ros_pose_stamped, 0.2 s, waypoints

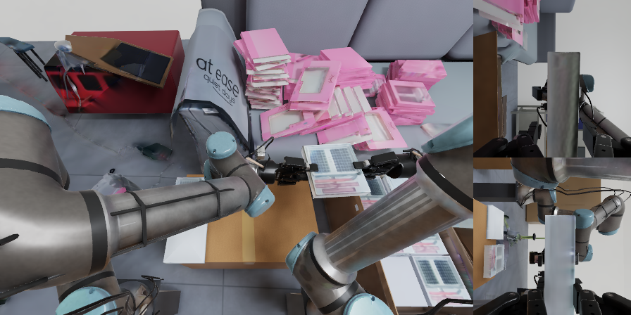R 381 -377 223, -7 100 0, 0 0 100, 33. L 364 -245 221, 0 -100 -1, 1 -1 100, 56. Camera 67 -28 778, 53 2 -85, 2 -100 -1
right_pose: {position: {x: 0.3807, y: -0.3775, z: 0.2228}, orientation: {x: 0.026, y: -0.707, z: -0.706, w: 0.026}}
right_gripper: {position: 0.0332}
left_pose: {position: {x: 0.3643, y: -0.2449, z: 0.2209}, orientation: {x: 0.709, y: 0.002, z: -0.002, w: 0.705}}
left_gripper: {position: 0.0562}

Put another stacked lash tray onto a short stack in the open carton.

right_pose: {position: {x: 0.3817, y: -0.3862, z: 0.2297}, orientation: {x: 0.024, y: -0.707, z: -0.706, w: 0.028}}
right_gripper: {position: 0.0000}
left_pose: {position: {x: 0.3640, y: -0.2393, z: 0.2294}, orientation: {x: 0.709, y: 0.002, z: -0.002, w: 0.705}}
left_gripper: {position: 0.0876}
